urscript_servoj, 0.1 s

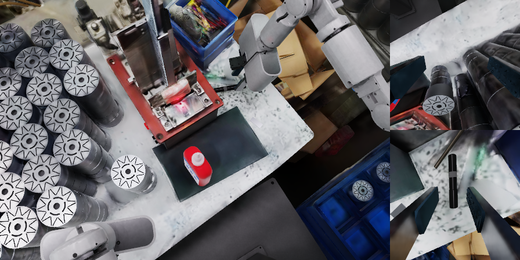R joints -46 96 93 -55 7 93 -66, 555 -192 55, 9 23 -97, 93 -36 0, 37. L joints 24 85 -29 -111 -68 128 108, 339 254 195, 9 10 -99, 33 94 12, 88. Camera 269 106 863, 26 -15 -96, -49 -87 0
servoj([-0.8105, 1.6671, 1.6184, -0.9654, 0.1268, 1.6305, -1.1548]) # right
rq_move(153) # right
servoj([0.4217, 1.4915, -0.5062, -1.9338, -1.1858, 2.2389, 1.8854]) # left
rq_move(16) # left

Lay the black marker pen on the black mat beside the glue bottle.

servoj([-0.8066, 1.6684, 1.6179, -0.9401, 0.1261, 1.6072, -1.1622]) # right
rq_move(172) # right
rq_move(19) # left
